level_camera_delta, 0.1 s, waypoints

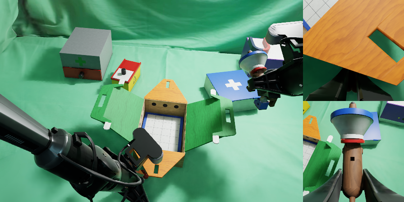R 264 360 425, -10 81 58, 98 0 18, 30. L -18 560 322, 28 86 43, 64 17 -75, 10. Camera 575, 2 69 72, 100 -4 0

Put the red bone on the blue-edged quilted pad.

R500500500500500500470 L493489495501500500490
